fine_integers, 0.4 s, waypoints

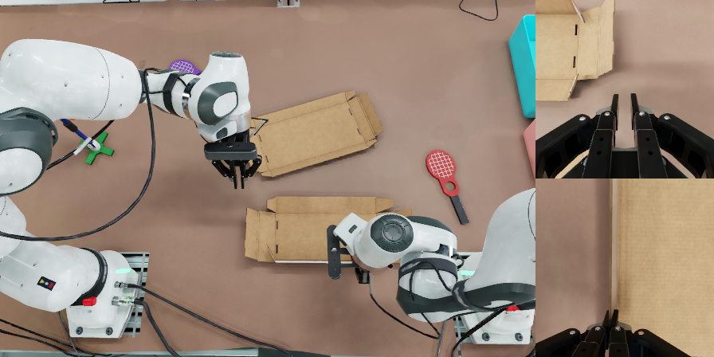R 38 -172 50, -4 1 -100, 100 -1 -4, 4. L 243 143 106, -58 0 -82, 1 100 0, 16. Camera -65 22 1036, 33 4 -94, 1 -100 -4
3812,-17156,4975,-22092,-21901,364,389,24287,14311,10562,-85,-25261,15,1606

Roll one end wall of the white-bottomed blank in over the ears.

5494,-17134,8602,-20808,-20667,2905,5,24276,14335,10558,-83,-25272,-10,3600
